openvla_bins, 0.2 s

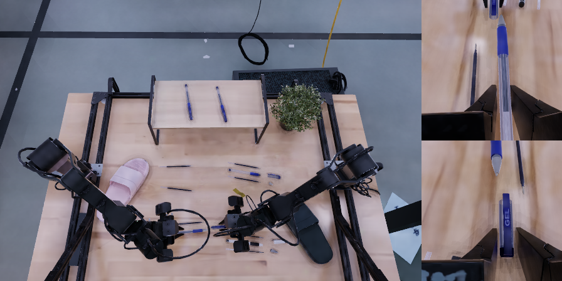R 40 293 994, -71 34 62, -9 -91 40, 14. L -98 302 964, 67 25 70, 10 91 -41, 9. Camera 1051, 1 -41 -91

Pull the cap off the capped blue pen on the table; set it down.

128 124 133 128 128 128 0 128 127 129 128 128 128 0
